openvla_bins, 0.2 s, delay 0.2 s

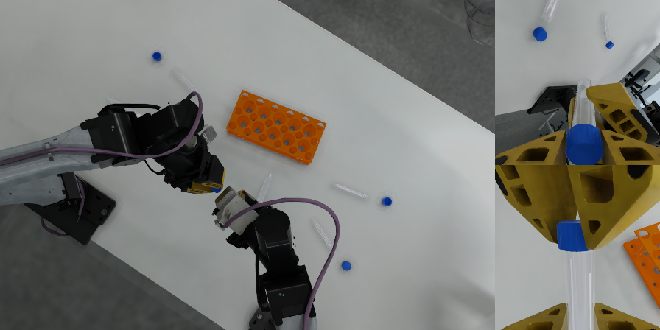R -28 73 802, -49 -54 68, 69 -72 -7, 13. L -65 40 775, 61 52 60, 79 -30 -54, 20. Camera 971, 0 -9 -100

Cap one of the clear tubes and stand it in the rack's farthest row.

128 128 128 128 128 128 0 128 128 128 161 156 159 21
